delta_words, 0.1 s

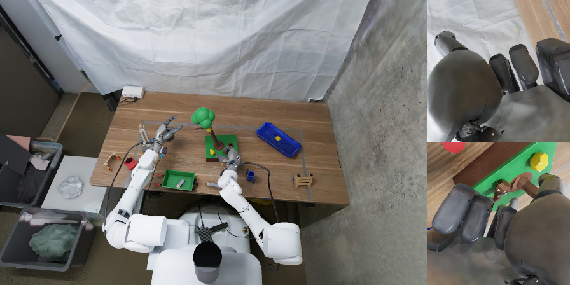R 62 1189 645, -53 69 49, -77 -15 -61, 48, tips -34 -138 236, -31 -196 238, -7 -141 131, 15 -145 126, 32 -145 125. L -173 1099 778, 92 -4 38, -33 42 84, 95, tips -60 109 237, -62 219 236, -17 134 146, 1 139 144, 16 149 121. Camera 1299, 2 86 51, 100 -2 0

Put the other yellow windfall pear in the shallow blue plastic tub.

R left 10 down 3 away 2 tipnear 1 tipright 1 open 3t500500500i500500500 L right 0
